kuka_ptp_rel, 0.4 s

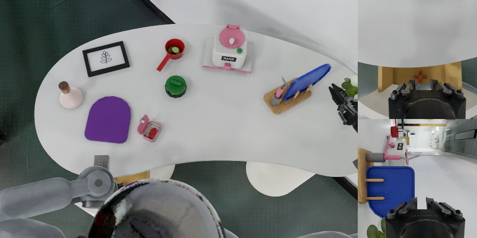R joints 6 18 -103 68 -19 24 67, 529 -462 173, 85 53 1, -1 0 100, 19. L joints 48 -29 42 -122 -112 15 -66, 241 203 -69, 16 0 -99, 5 -100 1, 32. Camera 2 -20 1143, 39 2 -92, 4 -100 0

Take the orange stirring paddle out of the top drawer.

R: PTP_REL {A1 0.10, A2 -0.03, A3 0.05, A4 0.13, A5 -0.01, A6 -0.04, A7 -0.16}
R: GRIP(19.9)
L: PTP_REL {A1 1.37, A2 -2.79, A3 1.56, A4 5.48, A5 3.41, A6 -0.60, A7 3.41}
L: GRIP(31.8)
